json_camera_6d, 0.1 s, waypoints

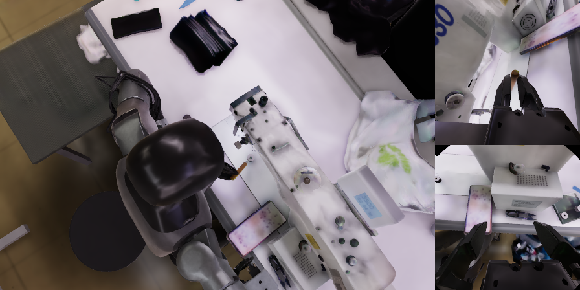R 108 318 914, 54 -25 81, 60 79 -15, 81. L 41 79 982, 89 37 28, -46 68 57, 11. Camera 1051, 0 -19 -98
{"right": {"position": [0.108, 0.318, 0.914], "rotation": [0.598, -0.563, -0.570, 0.595, 0.789, -0.154], "gripper": 0.081}, "left": {"position": [0.041, 0.079, 0.982], "rotation": [-0.024, 0.635, -0.772, -0.463, 0.678, 0.572], "gripper": 0.011}}

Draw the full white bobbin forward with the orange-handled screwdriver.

{"right": {"position": [0.108, 0.317, 0.914], "rotation": [0.597, -0.562, -0.572, 0.595, 0.789, -0.154], "gripper": 0.082}, "left": {"position": [0.034, 0.071, 0.982], "rotation": [-0.029, 0.631, -0.775, -0.460, 0.680, 0.571], "gripper": 0.000}}
